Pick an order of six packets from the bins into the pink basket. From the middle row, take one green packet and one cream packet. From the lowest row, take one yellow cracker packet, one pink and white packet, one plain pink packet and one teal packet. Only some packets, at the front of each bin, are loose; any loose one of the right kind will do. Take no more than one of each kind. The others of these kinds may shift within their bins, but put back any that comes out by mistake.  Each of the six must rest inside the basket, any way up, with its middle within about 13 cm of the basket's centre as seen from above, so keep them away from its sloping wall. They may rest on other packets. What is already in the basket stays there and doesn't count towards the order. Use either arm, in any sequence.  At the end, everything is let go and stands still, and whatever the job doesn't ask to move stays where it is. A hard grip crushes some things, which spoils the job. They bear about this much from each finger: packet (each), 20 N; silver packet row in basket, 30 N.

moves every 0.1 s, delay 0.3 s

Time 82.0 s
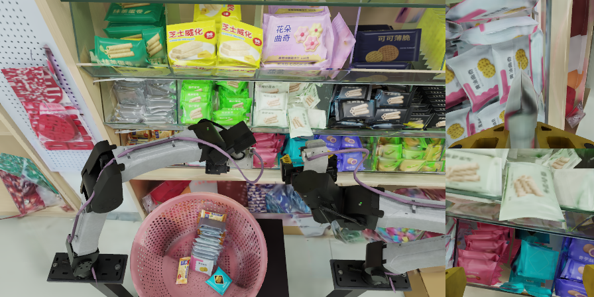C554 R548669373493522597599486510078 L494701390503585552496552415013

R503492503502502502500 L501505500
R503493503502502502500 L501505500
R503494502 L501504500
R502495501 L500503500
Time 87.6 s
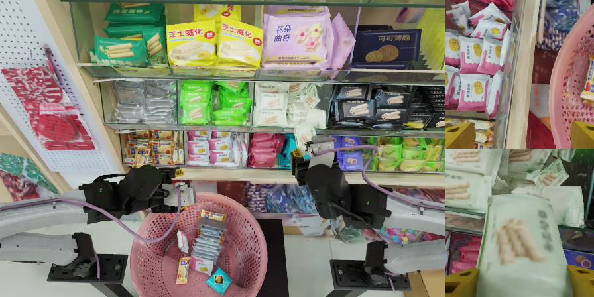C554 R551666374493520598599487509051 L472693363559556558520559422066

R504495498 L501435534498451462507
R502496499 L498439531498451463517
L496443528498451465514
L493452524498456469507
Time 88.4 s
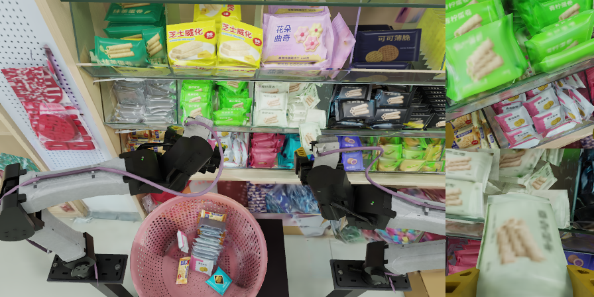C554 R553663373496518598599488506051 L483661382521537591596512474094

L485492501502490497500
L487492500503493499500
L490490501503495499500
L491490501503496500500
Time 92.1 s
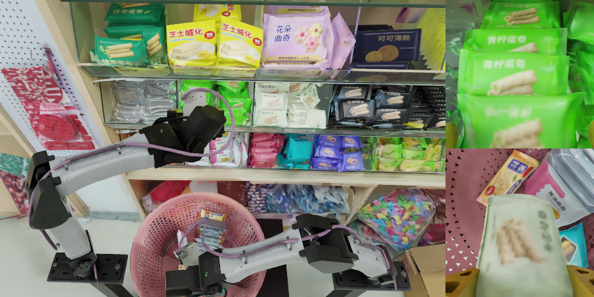C554 R480740309482595525580499561051 L480659401501534594600497500087

R504514502 L505509502498502501494
R508512503500499496514 L505509502498502501494
R511513504500499495512 L505509502498502501494
R513506503500499494507 L505508502498502501494
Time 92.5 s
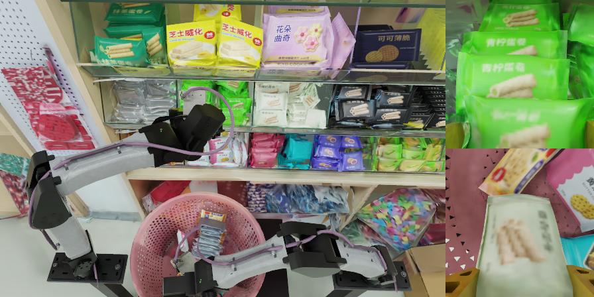C554 R478749306482596520578502563051 L480659401501534594600496500079

R515499502500499494500 L504508502498502501494
R519479503502500494500 L504507501498502501495
R522458505503501495500 L503507501498501501507
R531447525511506500504 L503504498
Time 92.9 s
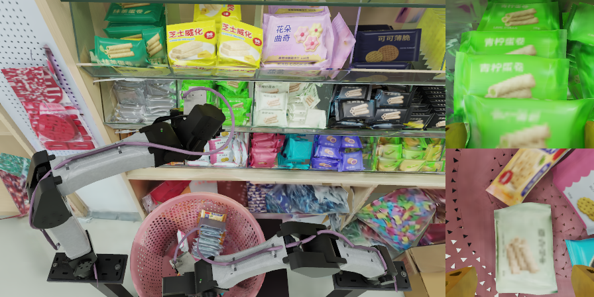C554 R477749306480596520577503563063 L480659402501534594600497500076

R536440544518511505500 L502502495
R544448562525516508507 L501497489
R545459572529518509505 L500493483
R545466580531520510507 L498489472
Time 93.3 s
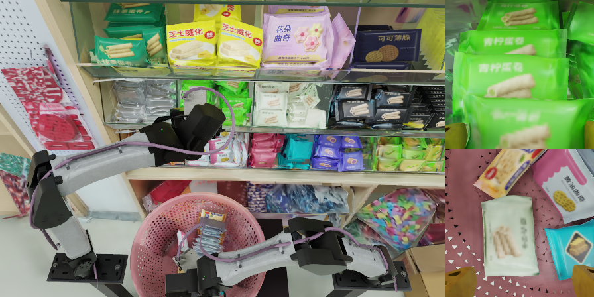C554 R482741308483596523578499562065 L480659402501534594600497500075

R543466582532521511505 L498486461
R540461580532520513507 L497484454
R539458578533520514505 L495483451
R540457577533519514507 L484476468503496498500
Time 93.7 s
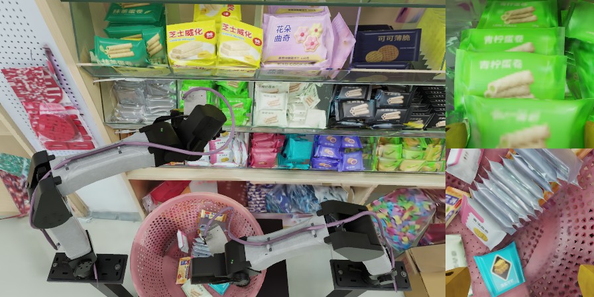C554 R497731327484586548587489549073 L480659400502535594600497499075

R542457576534519514505 L478471480505493497500
R543457575534519513510 L477470489506493496500
R542456573534518512508 L479470493507493496500
R537457565531516511500 L482470495507494495500
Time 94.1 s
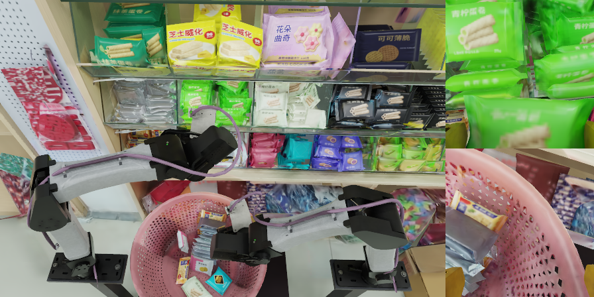C554 R510723349487567573595488528081 L485662386507541591600501492075

R532459556529515510500 L483470495507495495500
R522465540523511509500 L484470496507495495500
R516471528518508507500 L484470496507496496500
R510477516512505505500 L486473497507496496500
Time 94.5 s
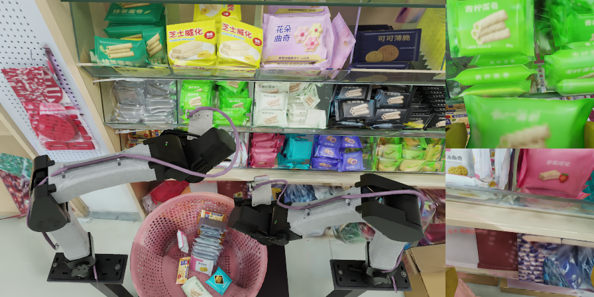C554 R523715371496543590599492509089 L483662385504541591600501495075

R508481509508504503500 L490482498505497498500
R507486505505503502500 L495493500502498500500
R509489503504503501500
R510491503503503501500 L502504501
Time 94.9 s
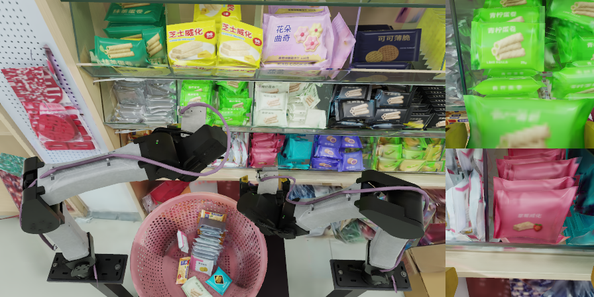C554 R526709379499529596600496502089 L480655384504537593600497497075

R510492502503504501500 L503505501
R509494502502503501500 L503504501
R506497501 L503504501
R504500500 L503504501
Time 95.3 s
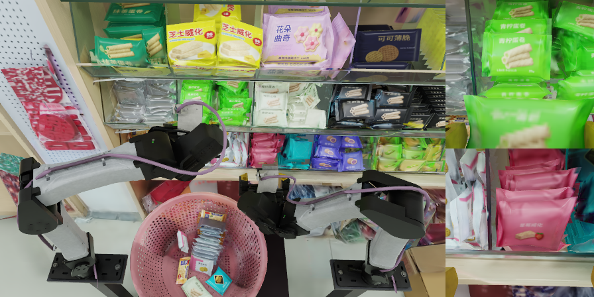C554 R526707380499527596600498502089 L479653384503535594600497499075

L502504501
L502503500
hold
hold
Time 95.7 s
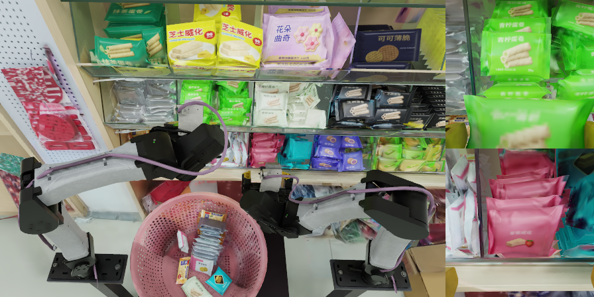C554 R528706380501525597600498499089 L479653384502535594600497499075

R497501504 L500507496
R495500508500498501500 L499512491498502500500
R494502518 L498529479495505502500
R492505526500496501500 L495543468492507502500
R493511530499496500500 L492556455489510501500
R492517530499496498500 L491563447487511500500
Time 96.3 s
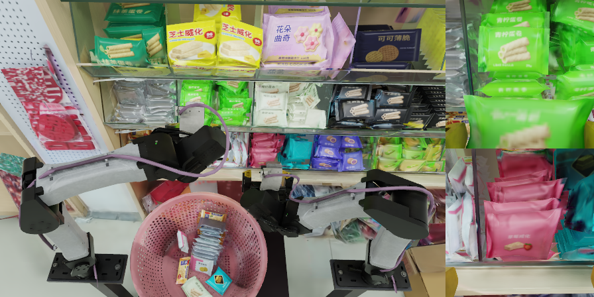C554 R529705382502524597600499498089 L480656383502536593600499498075

R492517525498495497500 L490569443486511500500
R491515521498495498500 L491573443485511499500
R490511516498495499500 L489575443484510499500
R490510513498496499500 L489575443483510499500
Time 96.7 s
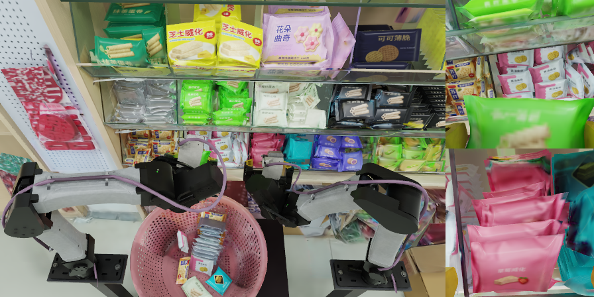C554 R530707391504524597600499496089 L478675369510546588599505487075

R489509510499496500500 L491573443483510498500
R490509508499497499500 L492574443483509498500
R490508507499497499500 L492575442483509499500
R491508506498497499500 L493578442482509500500
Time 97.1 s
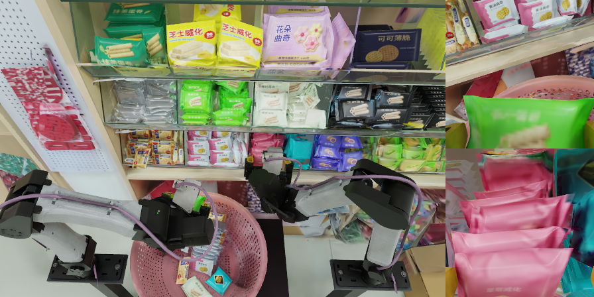C554 R531708396504524597600498497089 L474699350518559579596508472075

R491507505498497500495 L493581446483508501500
R491507505498498500495 L493580451483507500500
R491507505499498499494 L497575466486505499500
R492507504499498499494 L501570480489503498500
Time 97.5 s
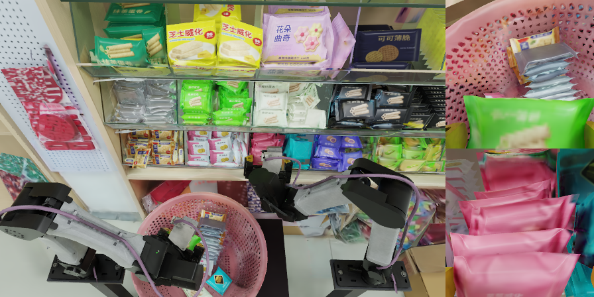C554 R531709397503524597600498497089 L472723332526570566591506459075

R493506503499498499494 L505552491492501496500
R495504501499498500494 L507537497494500495500
R496502501499498500494 L506519499496500495500
R497501500499499500494 L502510500498500498500
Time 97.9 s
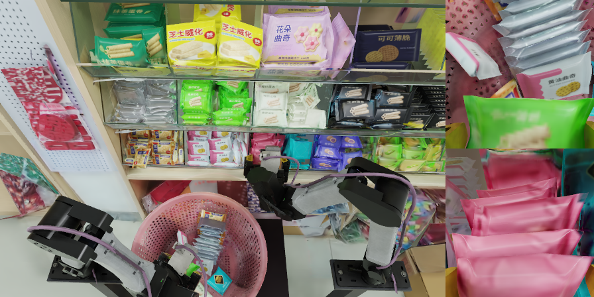C554 R530710398503524597600498497081 L469747322527578557588505452075

R499500500500499500494 L496505501499501501514
R500500500500500500494 L492504502500501503513
R500500500500500500494 L490497502500501503507
R500500501500500500494 L489491501500501504500
